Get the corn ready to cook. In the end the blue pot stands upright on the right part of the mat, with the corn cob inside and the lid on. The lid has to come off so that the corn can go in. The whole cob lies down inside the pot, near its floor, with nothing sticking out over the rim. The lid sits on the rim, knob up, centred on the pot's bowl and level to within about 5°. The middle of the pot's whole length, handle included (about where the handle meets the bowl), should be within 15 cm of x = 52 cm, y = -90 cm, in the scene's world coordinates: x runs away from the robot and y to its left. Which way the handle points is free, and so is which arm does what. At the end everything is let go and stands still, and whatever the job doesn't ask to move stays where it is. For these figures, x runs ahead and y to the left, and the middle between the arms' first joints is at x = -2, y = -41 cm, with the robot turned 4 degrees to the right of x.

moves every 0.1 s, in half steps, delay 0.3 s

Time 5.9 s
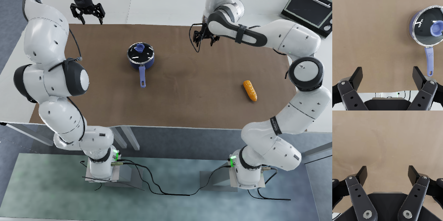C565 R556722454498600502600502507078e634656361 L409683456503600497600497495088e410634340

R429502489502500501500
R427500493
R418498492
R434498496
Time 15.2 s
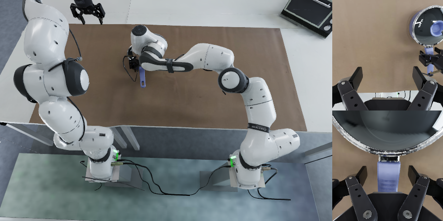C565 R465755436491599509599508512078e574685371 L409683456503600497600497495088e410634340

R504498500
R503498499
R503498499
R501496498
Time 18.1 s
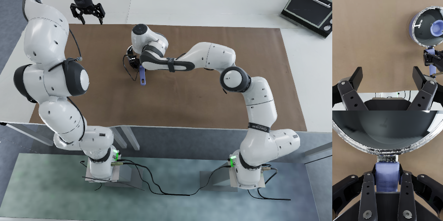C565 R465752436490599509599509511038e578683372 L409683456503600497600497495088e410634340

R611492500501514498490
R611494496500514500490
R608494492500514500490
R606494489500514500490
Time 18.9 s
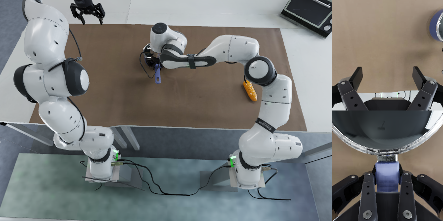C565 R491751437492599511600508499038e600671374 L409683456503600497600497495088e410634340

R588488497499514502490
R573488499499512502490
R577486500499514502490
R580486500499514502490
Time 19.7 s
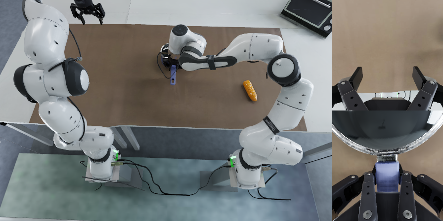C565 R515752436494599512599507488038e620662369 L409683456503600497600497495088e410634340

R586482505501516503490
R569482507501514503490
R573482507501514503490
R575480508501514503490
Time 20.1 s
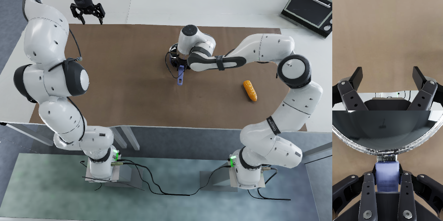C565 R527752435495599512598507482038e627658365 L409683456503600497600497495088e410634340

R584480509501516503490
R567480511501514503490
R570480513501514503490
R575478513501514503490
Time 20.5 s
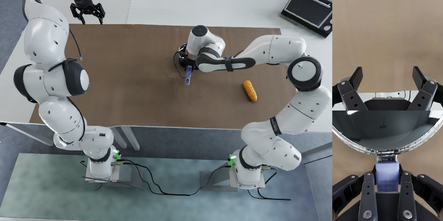C565 R539752435496599512597507477038e635655360 L409683456503600497600497495088e410634340

R584478513503516504490
R567478515503512504490
R571478515503514504490
R573478516503514504490
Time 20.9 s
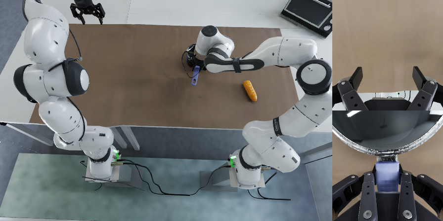C565 R551752434497599512595506471038e641653354 L409683456503600497600497495088e410634340

R584478518503514504490
R565478519503512504490
R569478519503512504490
R573478521503512504490
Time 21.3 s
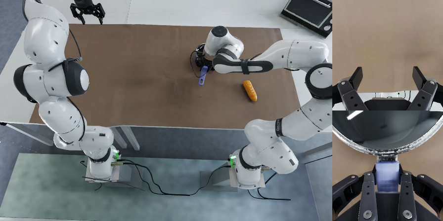C565 R564752433498599512593506464038e648651347 L409683456503600497600497495088e410634340

R583476522503512504490
R567476523503510504490
R574476524503510504490
R576476523503508504490
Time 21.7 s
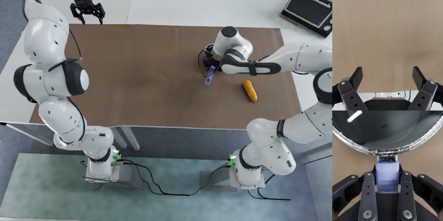C565 R574753433498599512591506459038e652650342 L409683456503600497600497495088e410634340

R587476524503510504490
R569476523503506504490
R568476525504506505490
R562476524504504505490
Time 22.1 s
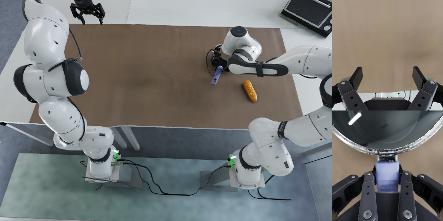C565 R587753433500599512587506451038e656650336 L409683456503600497600497495088e410634340

R559476525504504505490
R549476526504502505490
R545480526504502505490
R538482527504500505490
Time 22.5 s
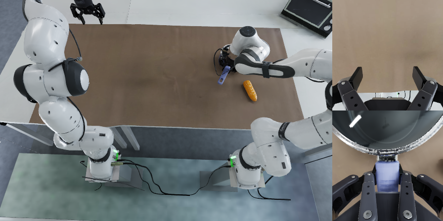C565 R596753433501599512585506447038e659649332 L409683456503600497600497495088e410634340

R533484527504500505490
R529484527504498505490
R523484528504498505490
R519490528504496505490
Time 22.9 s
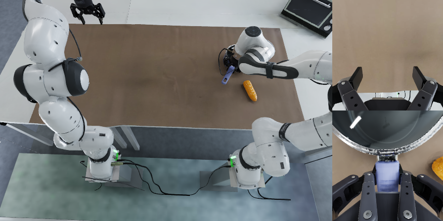C565 R602753432501599511583505444038e660649329 L409683456503600497600497495088e410634340

R514494528506496506490
R513500530506496506490
R513504530505496507490
R513500530503498506490
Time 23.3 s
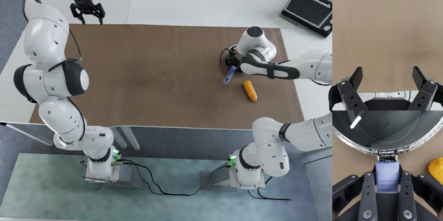C565 R604753432502599511582505444038e661649328 L409683456503600497600497495088e410634340

R513496530503498506490
R512494529503498506528
R509494530503496506528
R509492530503496506528
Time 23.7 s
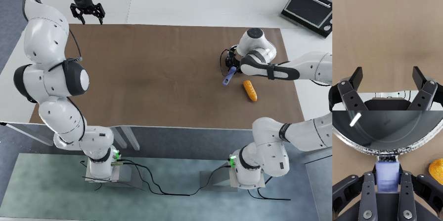C565 R604754432502599512583505444038e661649328 L409683456503600497600497495088e410634340

R509492530503496506520
R507492529504496505507
R507492529504496505500
R507492529504496505500
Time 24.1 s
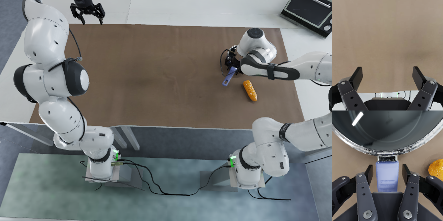C565 R605755432501599512582505444062e661649328 L409683456503600497600497495088e410634340

R507492529504496505500
R507492529503496506500
R509492525503496504500
R507492522
R502492517
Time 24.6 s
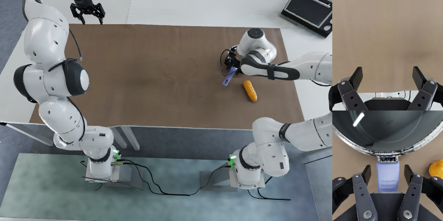C565 R605755433501599513583506444066e661649328 L409683456503600497600497495088e410634340

R500494516
R499494515
R499494515
R499494515
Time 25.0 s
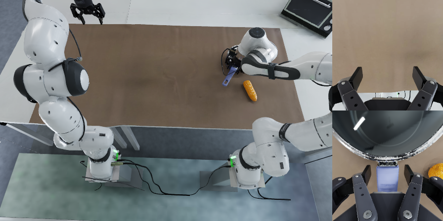C565 R606754434501599513583507444065e661650328 L409683456503600497600497495088e410634340

R499494515
R499494515
R500494513
R497498510
R495500504
R493500501
R494500499
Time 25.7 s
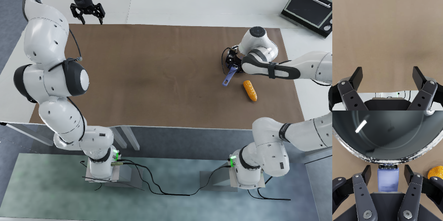C565 R606754436500599514583507445065e661650328 L409683456503600497600497495088e410634340

R494500499
R496500500
R496500500
R496500500
R496500500
R496500500
R496500500
R495484497498500504522
R497470494498500504522
R498434490498500504521
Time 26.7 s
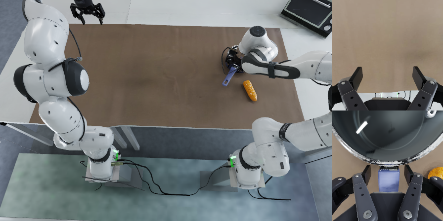C565 R606754436500599514583507445065e661650329 L409683456503600497600497495088e410634340

R501402480496500503507
R515386492495512502500
R527386505492524502500
R537402524490536502500
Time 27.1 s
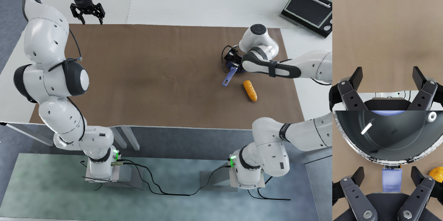C565 R605749437499599515584509446087e662650328 L409683456503600497600497495088e410634340

R539414537486544501500
R539434546485550499500
R535448553484554496500
R533468556486554492500
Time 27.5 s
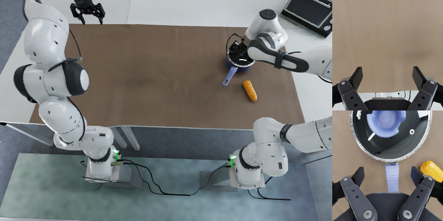C565 R609733440498599513578510438087e661649326 L409683456503600497600497495088e410634340

R529478552487550491500
R524482540489542492500
R521484529490536493500
R518484521490532493500
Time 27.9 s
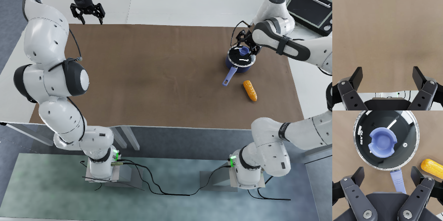C565 R616728450496600506559507420087e658649333 L409683456503600497600497495088e410634340

R517486514492528494500
R513486509494526494500
R510484507494524494500
R504484500496518495500
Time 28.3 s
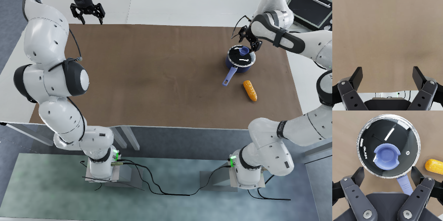C565 R618728455498600503549503413087e654650339 L409683456503600497600497495088e410634340

R504484502496518495500
R504484502496518495500
R504484502496518495500
R499484497496516495500
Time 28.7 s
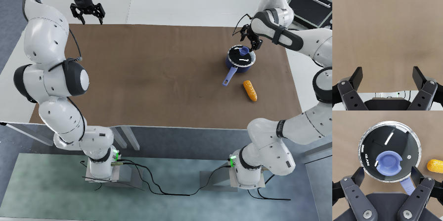C565 R621729457498600501543502410087e653651342 L409683456503600497600497495088e410634340

R496482495496512495500
R495480493497510496500
R494480490497510496500
R496480491496510498500
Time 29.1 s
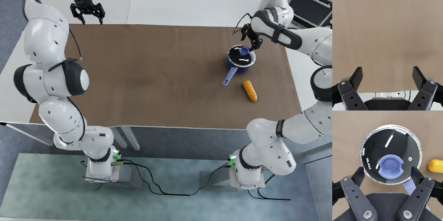C565 R622730459499600500539501408087e652651343 L409683456503600497600497495088e410634340

R497482489496510498500
R494482490497510496500
R494482490499508497500
R494482490499508497500
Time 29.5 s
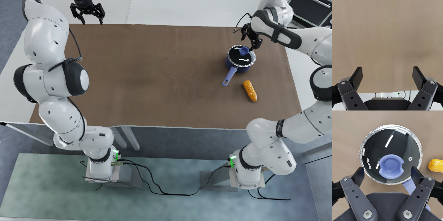C565 R622729459499600500538500408087e652651344 L409683456503600497600497495088e410634340

R494482490499508497500
R494482490499508497500
R494482490499508497500
R496482491497508496500
R498484492497506496500
R499488493
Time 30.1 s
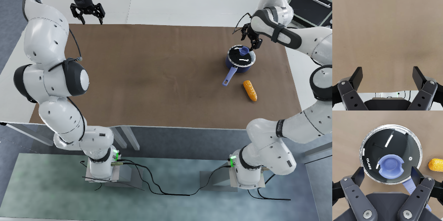C565 R621729459499600500537500407087e652651344 L409683456503600497600497495088e410634340

R500492496
R500496496
R502498496
R502498496
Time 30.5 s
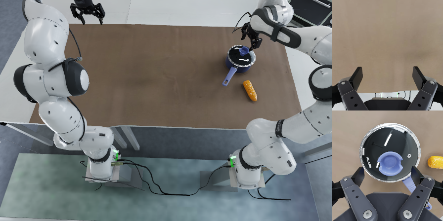C565 R621727458500600499535499406087e650650343 L409683456503600497600497495088e410634340

R502498496
R502498496
hold
hold
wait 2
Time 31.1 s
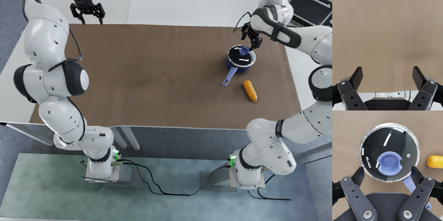C565 R621727458500600499535499406087e650650343 L409683456503600497600497495088e410634340

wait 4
R498516499
R499532497
R497548496
R496556495
R494556499
R494552503
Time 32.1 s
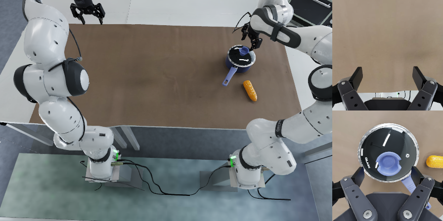C565 R621729457501600497534497406087e650650343 L409683456503600497600497495088e410634340

R494542506506498501500
R495538509506498501500
R495536509506498501500
R495536509506496501500
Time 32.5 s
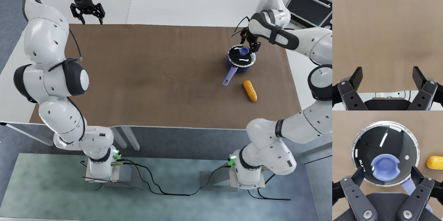C565 R621734456500600496534496406087e650650343 L409683456503600497600497495088e410634340

R495538509507496499500
R495538509507496499500
R497532510505498498500
R497526510504498500500
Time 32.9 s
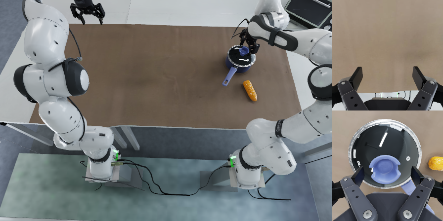C565 R621737455500600496534497406087e651650343 L409683456503600497600497495088e410634340

R498520512506496501500
R498518512506496501500
R496518512506496501500
R496518512506496501500
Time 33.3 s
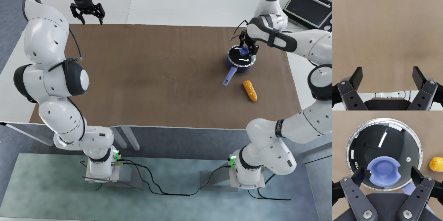C565 R621739455501600496533496406087e651650344 L409683456503600497600497495088e410634340

R496518512506496501500
R496518512506496501500
R496518512506496501500
R495518509
R496514507
R495508504
hold
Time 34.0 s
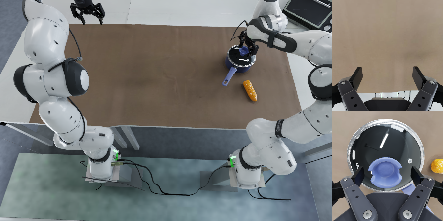C565 R621740456501600498535498406087e651651344 L409683456503600497600497495088e410634340

R497496501
R500494500
R500492500
R500494500
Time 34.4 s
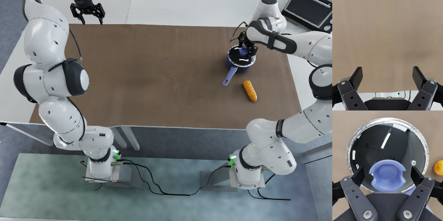C565 R621742457500600499535499406087e653652344 L409683456503600497600497495088e410634340

R501494498
R503494499
R503494499
R503494499
R503494499
R503494499500500500460
R503494499500500500460
R503496499500500500460
R503496499500502500460
R504496497500502500460
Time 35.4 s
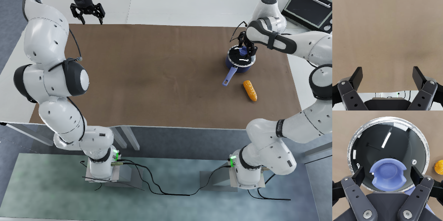C565 R620742457500600499535499406078e653652344 L409683456503600497600497495088e410634340

R503496499500500500460
R504496497500500500460
R504496497
R504496497
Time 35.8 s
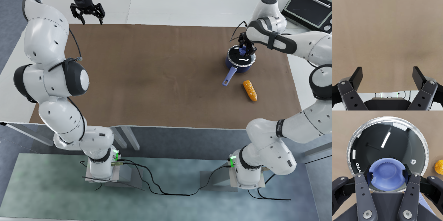C565 R620741457500600499535499406060e653652344 L409683456503600497600497495088e410634340

R504496497
R504496497
R503480499
R503464499
R494434499
R488408498
R459414496
R432432495
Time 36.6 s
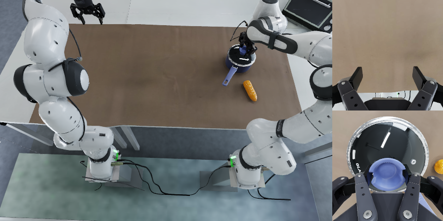C565 R620740457500600500535500406060e653652344 L409683456503600497600497495088e410634340

R424454493
R413472492495502497490
R408480494495502497490
R404484494495502497490
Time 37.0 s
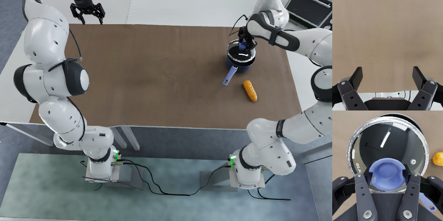C565 R613730457499600501536502407060e651651344 L409683456503600497600497495088e410634340

R432484495495502497490
R431484497496502495490
R430484499496504495490
R419484499496504495490
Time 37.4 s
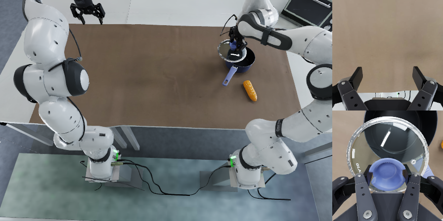C565 R601730457499600501536501407060e648650346 L409683456503600497600497495088e410634340

R434484501496502495490
R429484501
R427482501
R418484501
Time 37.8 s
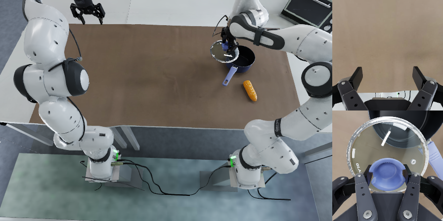C565 R589731457499600501536501407060e644651350 L409683456503600497600497495088e410634340

R436484502
R434498501
R433512503
R435520503
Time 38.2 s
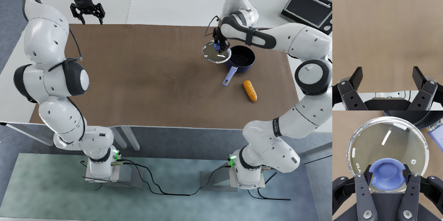C565 R578731456500600500536501407060e639651353 L409683456503600497600497495088e410634340

R444542506
R458562511
R472564514
R483572514
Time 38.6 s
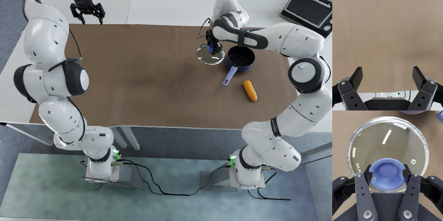C565 R569734455501600499536499407060e635652357 L409683456503600497600497495088e410634340

R489570512
R493564510
R492546507
R492536507
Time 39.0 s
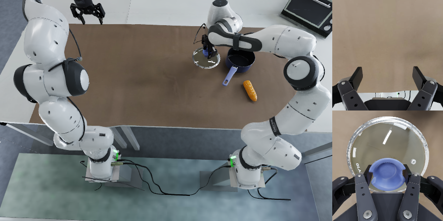C565 R565744456501600498535498407060e633656361 L409683456503600497600497495088e410634340

R492528507
R494524508
R494522508
R495520509
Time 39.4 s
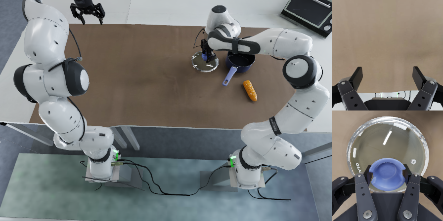C565 R565752456500600498535498407060e635659363 L409683456503600497600497495088e410634340

R495520509
R495520509
R495520509
R495514509
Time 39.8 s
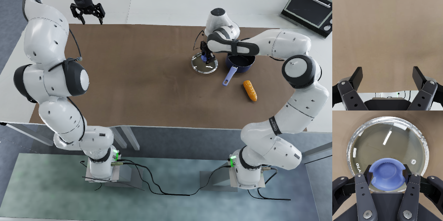C565 R565756455500600498535498407060e635660364 L409683456503600497600497495088e410634340

R495508509
R495502509
R495502509
R498500508
